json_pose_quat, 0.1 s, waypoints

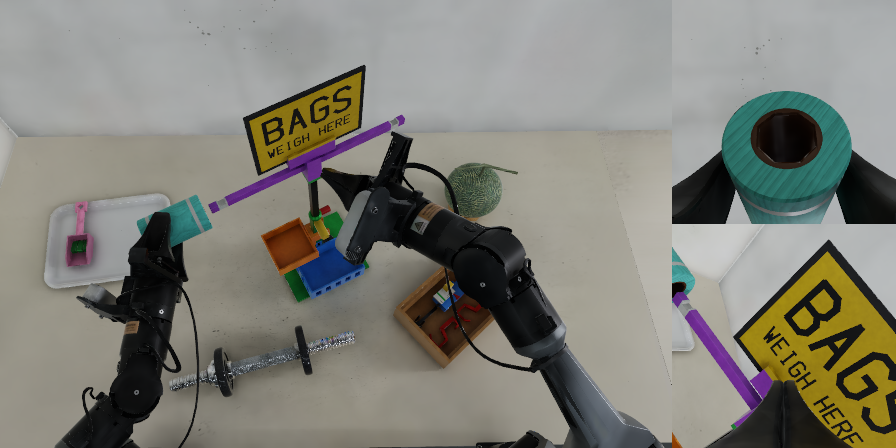R 332 -12 485, 64 72 -26, 67 -35 66, 0. L 309 226 379, 100 -5 -1, 1 0 100, 54. Camera -2 -7 1046, 43 -1 -90, -2 -100 0
{"right": {"position": [0.332, -0.012, 0.485], "rotation": [0.031, -0.555, -0.569, -0.606], "gripper": 0.000}, "left": {"position": [0.309, 0.226, 0.379], "rotation": [0.512, 0.515, 0.488, 0.484], "gripper": 0.054}}

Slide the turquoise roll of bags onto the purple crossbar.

{"right": {"position": [0.332, -0.012, 0.484], "rotation": [0.029, -0.557, -0.570, -0.604]}, "left": {"rotation": [0.514, 0.512, 0.491, 0.482], "gripper": 0.013}}
